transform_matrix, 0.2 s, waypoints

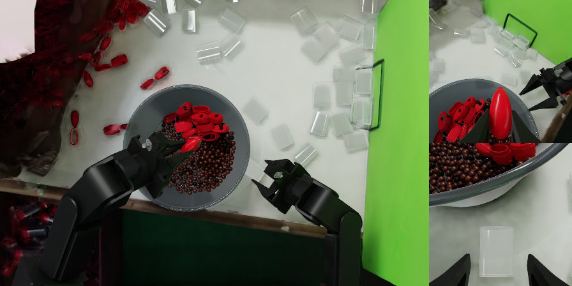R 565 -129 47, 40 63 -66, 80 -59 -7, 49. L 609 33 278, 38 -77 -52, -82 -54 20, 18. Camera 563 -22 1298, 6 0 -100, -2 -100 0
right matrix: 0.438 0.804 0.402 0.565 0.502 -0.590 0.632 -0.129 0.746 -0.075 -0.662 0.047; gripper: 0.049
left matrix: 0.437 -0.817 0.376 0.609 -0.347 -0.539 -0.767 0.033 0.830 0.205 -0.519 0.278; gripper: 0.018

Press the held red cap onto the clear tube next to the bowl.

left matrix: 0.437 -0.815 0.381 0.610 -0.345 -0.543 -0.766 0.032 0.831 0.203 -0.518 0.277; gripper: 0.011
